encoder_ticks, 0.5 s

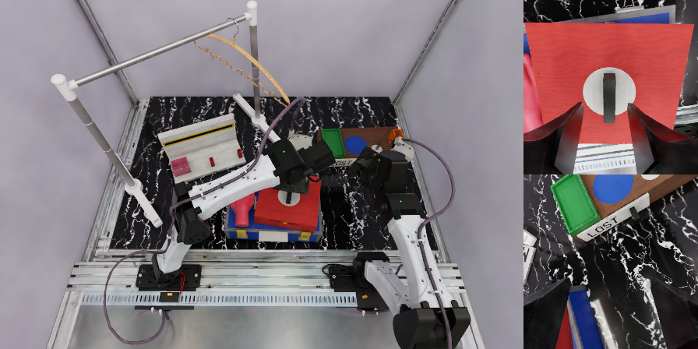R joints 1 48 45 -31 10 27, 275 -308 196, 81 -16 -56, -36 -89 -27, 86. L joints -65 120 127 -80 -23 -51, 223 -71 202, 48 -8 -87, -17 -99 0, 45. Camera -171 12 947, 50 0 -86, 0 -100 0
2064,2595,2557,1694,2157,2352,86,1303,3411,3493,1138,1783,1462,45

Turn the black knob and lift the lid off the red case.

2064,2595,2557,1694,2157,2352,86,1298,3400,3488,1141,1781,1462,44
